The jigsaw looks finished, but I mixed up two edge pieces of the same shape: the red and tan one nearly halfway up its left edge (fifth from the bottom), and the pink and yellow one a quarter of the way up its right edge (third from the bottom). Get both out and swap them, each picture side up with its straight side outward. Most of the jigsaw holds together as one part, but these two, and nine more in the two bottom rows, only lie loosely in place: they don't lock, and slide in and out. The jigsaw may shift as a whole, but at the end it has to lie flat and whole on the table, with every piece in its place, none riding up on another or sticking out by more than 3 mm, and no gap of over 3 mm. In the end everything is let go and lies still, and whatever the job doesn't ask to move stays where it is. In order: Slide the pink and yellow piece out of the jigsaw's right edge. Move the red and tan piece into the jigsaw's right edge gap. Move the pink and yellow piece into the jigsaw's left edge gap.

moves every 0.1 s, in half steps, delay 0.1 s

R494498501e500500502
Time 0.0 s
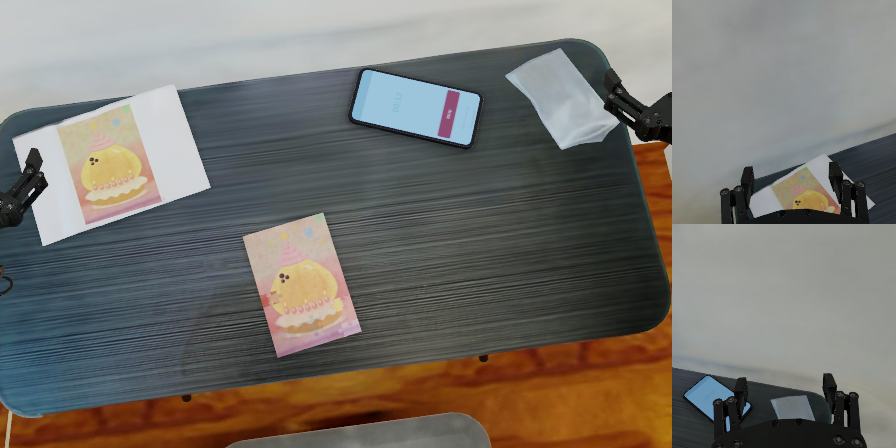C574 R575677346463525589592499539071e579707225 L419682325513528595599501486071e442707205

R479492506502496502500e499500508
R457482510504488504500e498500518
R434472514505484507500e495500528
R412462516507478509500e495500534
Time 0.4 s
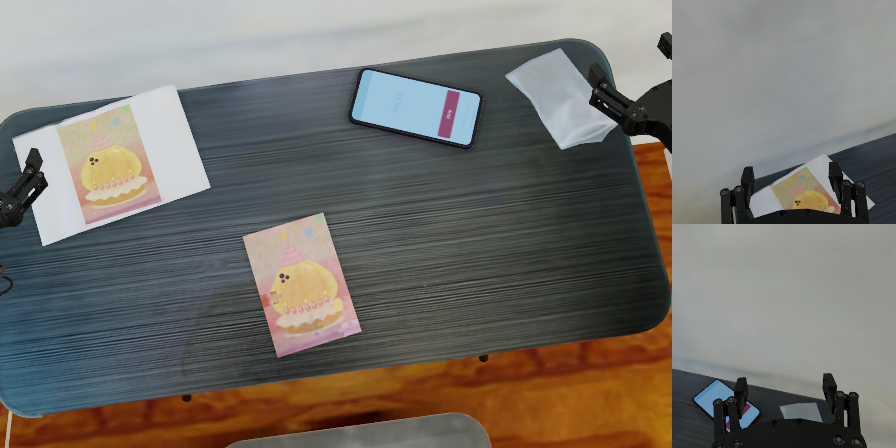C574 R569674347458523588590500544071e578707227 L419682325513528595599501486071e442707205

R392452514509474511500e494498542
R376444510511470509500e493496548
R361436503511464509500e493494556
R346430491511460509500e490490563
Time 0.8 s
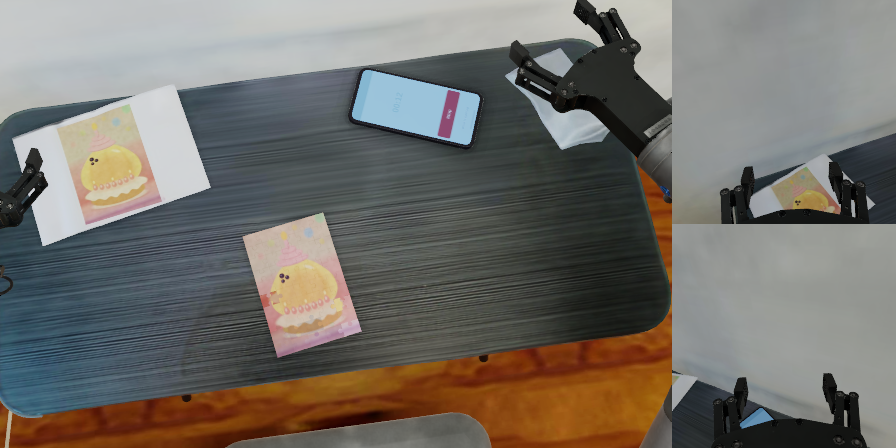C574 R545664349439513578579503561071e577706236 L419682325513528595599501486071e442707205

R336424476513458507500e489486567
R329424459514454505500e489482569
R325426441512452501500e489476575
R325432425512450497500e488470579
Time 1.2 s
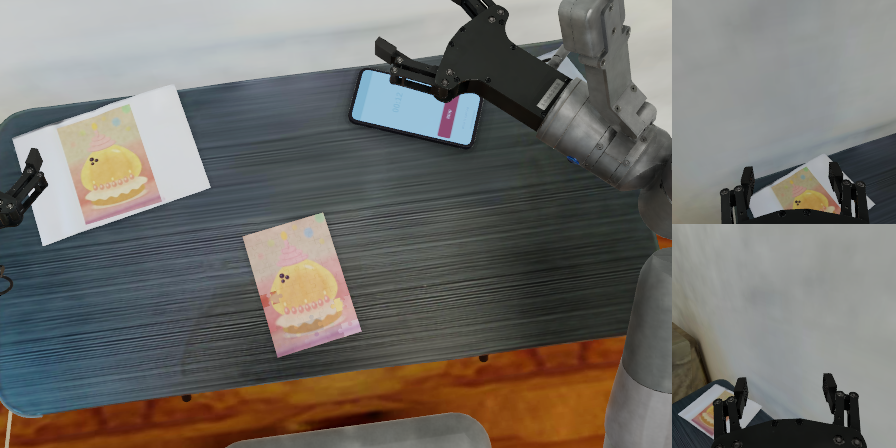C574 R511649343417504556556501583071e575703249 L419682325513528595599501486071e442707205

R328442405513448493500e488464579
R336456390513448489500e488458579
R345474376513448485500e488452577
R360496368512450479500e489446575
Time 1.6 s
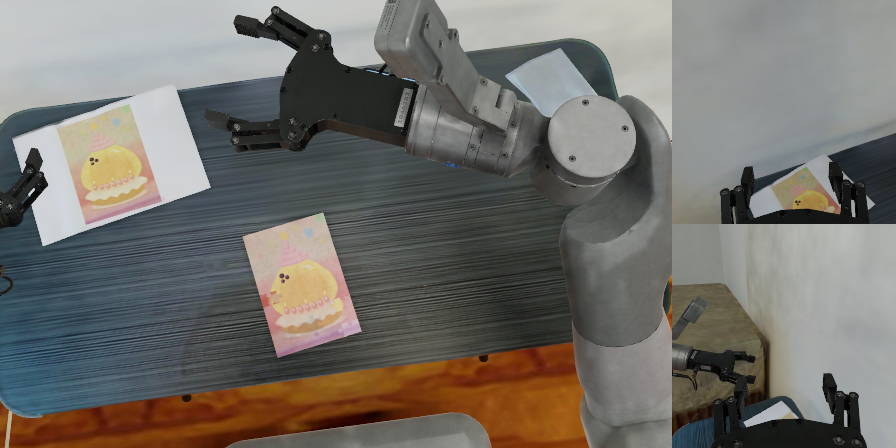C574 R476639321402505521521491597071e572695264 L419682325513528595599501486071e442707205

R377518363511452473500e487440573
R395542363511456469500e489434571
R414564371513460465500e490430565
R435588383512462459500e490424561
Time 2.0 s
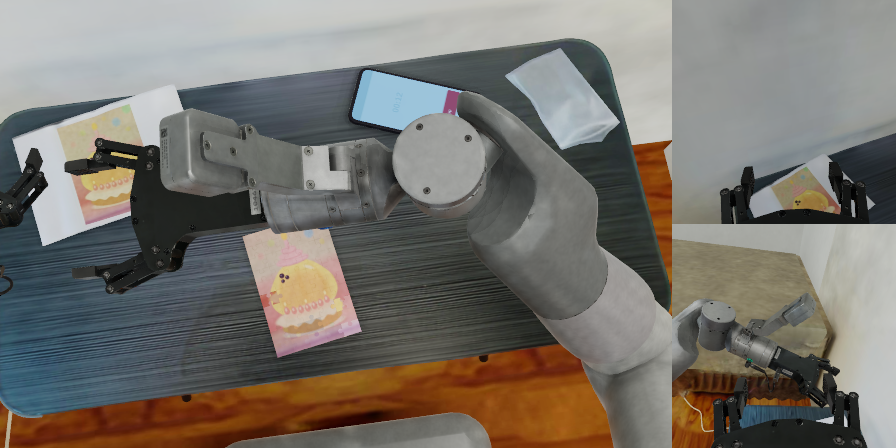C574 R451644292404524488484484597071e570683279 L419682325513528595599501486071e442707205

R458604399512468455500e490420557
R480618420515474453500e493418550
R502630440513480453500e496418544
R521636468513486451500e498416538
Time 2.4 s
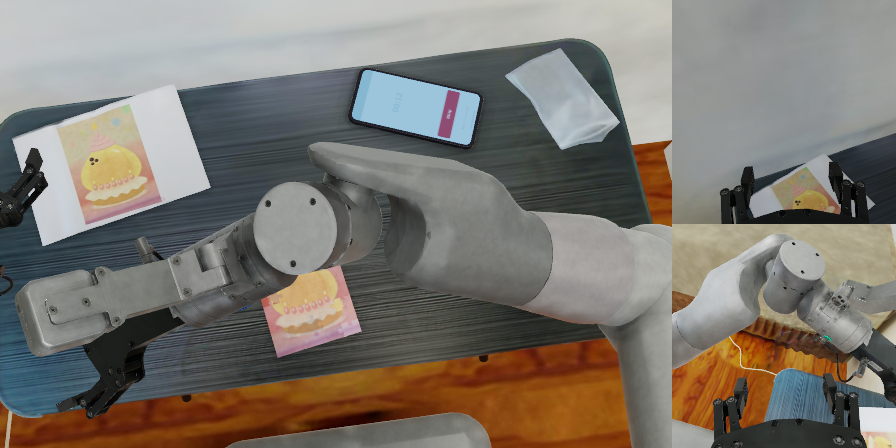C574 R444666271421553471458486590071e568667290 L419682325513528595599501486071e442707205

R539636494515490449500e497414532
R553628515517496451500e497414526
R567620535517500453500e500418520
R579610552515504453500e501420514
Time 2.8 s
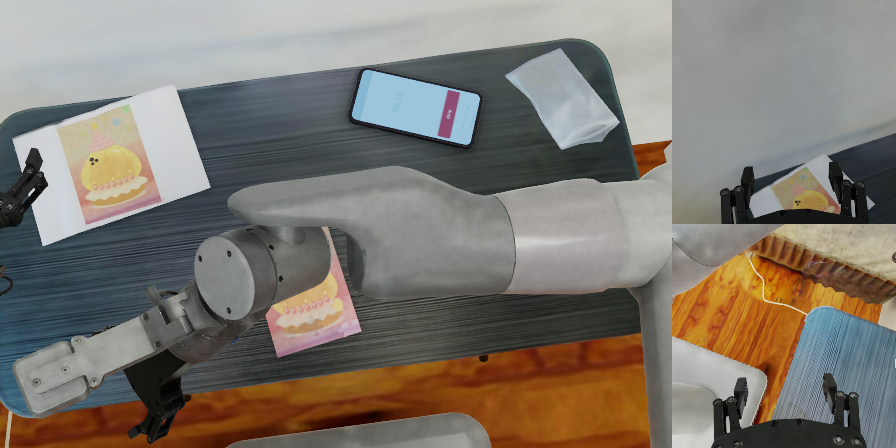C574 R452694269446580472448495585071e567651296 L419682325513528595599501486071e442707205

R586596567514510455500e501422510
R589580575516512459500e502426504
R593566581518512464500e504432502
R592552583515514467500e504436498
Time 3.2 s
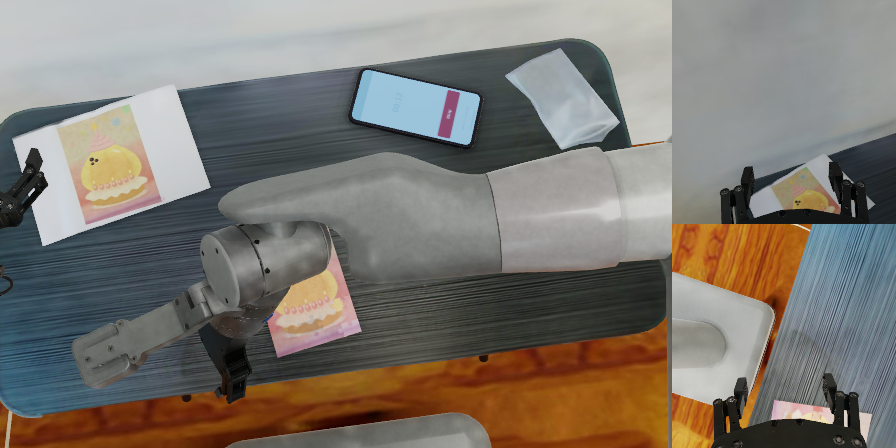C574 R470713281472594483453502588071e567636297 L419682325513528595599501486071e442707205

R588538583515516471500e504442496
R583526578515516473500e503448494
R574516567512514477500e503456494
R562510560512512483500e503464494
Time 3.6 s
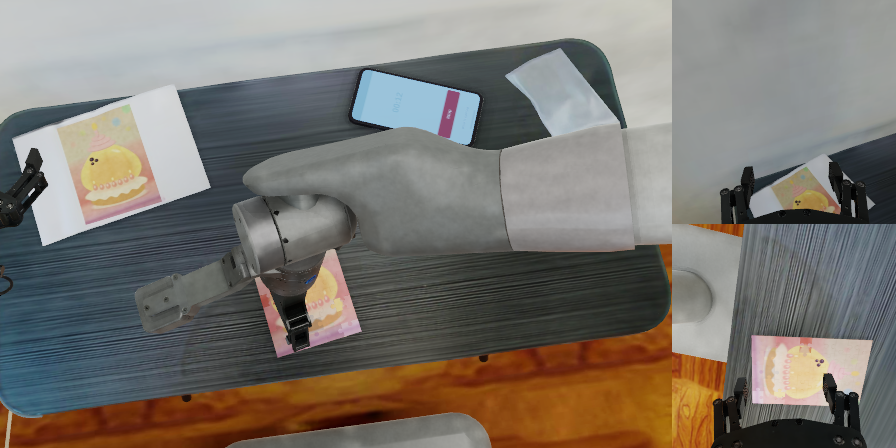C574 R487721296491599494463502593071e568625297 L419682325513528595599501486071e442707205

R551506549509510487500e503470494
R539502536505508490500e502478496
R522500522503506494500e500488498
R509498511e500496498
